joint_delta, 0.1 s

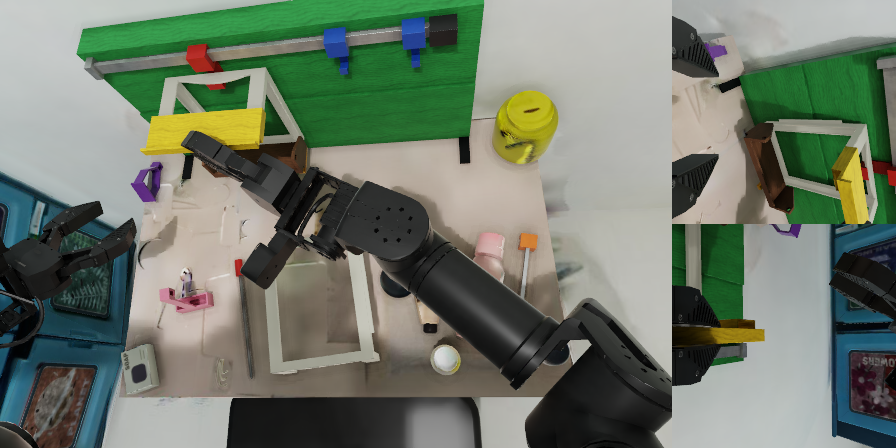R joints -23 -27 51 -92 59 -15 -4, 468 132 279, 51 86 0, 0 -1 100, 16. L joints 3 96 -53 -116 68 -23 10, 399 323 180, 75 -35 -56, -42 -91 0, 75. Camera 150 -205 829, 32 21 -93, 3 -98 -21

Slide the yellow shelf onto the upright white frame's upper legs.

R499500500503500499498484 L500500500500500500500501
